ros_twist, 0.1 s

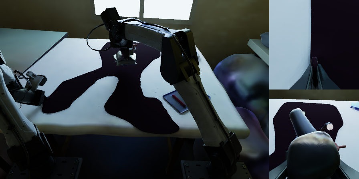R 541 52 209, 85 -11 -51, -7 -99 9, 48. L 312 416 20, 62 -13 -77, -18 -98 2, 9. Camera -219 -2 542, 77 0 -64, 2 -100 2

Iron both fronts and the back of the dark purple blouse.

right_twist: {linear: {x: 0.000, y: 0.000, z: 0.000}, angular: {x: 0.03, y: -0.01, z: -0.02}}
right_gripper: {position: 0.008}
left_twist: {linear: {x: 0.000, y: 0.000, z: 0.000}, angular: {x: 0.00, y: 0.00, z: 0.00}}
left_gripper: {position: 0.000}
